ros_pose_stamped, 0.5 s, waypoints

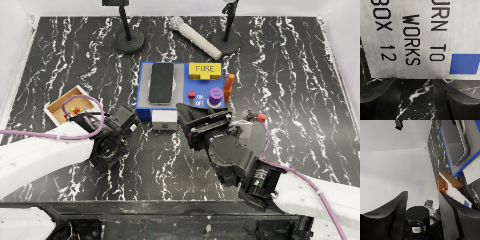R 261 -10 194, 92 33 -20, -18 -10 -98, 44. L 199 201 22, 27 31 -91, 69 -73 -4, 41. Camera -2 1 717, 42 0 -91, 0 -100 0
right_pose: {position: {x: 0.2611, y: -0.0100, z: 0.1944}, orientation: {x: -0.640, y: 0.438, z: -0.373, w: 0.509}}
right_gripper: {position: 0.0442}
left_pose: {position: {x: 0.1995, y: 0.2006, z: 0.0215}, orientation: {x: -0.911, y: -0.357, z: -0.184, w: 0.096}}
left_gripper: {position: 0.0407}

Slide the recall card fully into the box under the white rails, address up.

right_pose: {position: {x: 0.2611, y: -0.0100, z: 0.1944}, orientation: {x: -0.639, y: 0.436, z: -0.373, w: 0.512}}
right_gripper: {position: 0.0444}
left_pose: {position: {x: 0.2391, y: 0.2256, z: 0.0259}, orientation: {x: -0.908, y: -0.363, z: -0.194, w: 0.074}}
left_gripper: {position: 0.0399}
